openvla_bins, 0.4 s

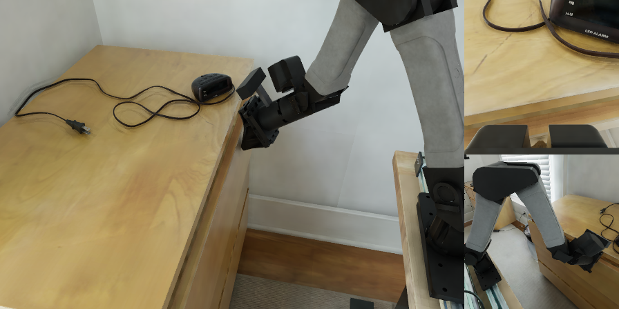R 33 -18 905, -73 28 62, 38 -57 72, 0. Camera 476, 0 -78 -63

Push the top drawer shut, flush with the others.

116 126 130 128 127 127 0
